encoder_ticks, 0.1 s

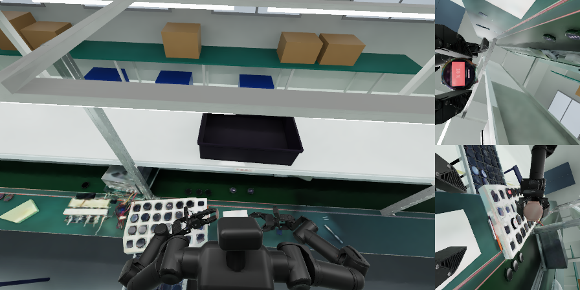R joints 16 -72 24 -114 -47 -5 48, 267 -134 132, 3 93 -36, 95 -13 -27, 81. L joints 21 43 -8 -103 138 58 -6, 289 79 191, 39 -92 8, 35 23 91, 54. Camera -75 75 1310, 63 1 -78, 5 -100 2
2234,1226,2318,755,1519,1988,2594,81,2287,2532,1958,878,3621,2704,1982,54

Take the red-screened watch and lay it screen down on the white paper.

2168,1404,2369,793,1503,1992,2640,82,2287,2532,1958,878,3621,2704,1982,42
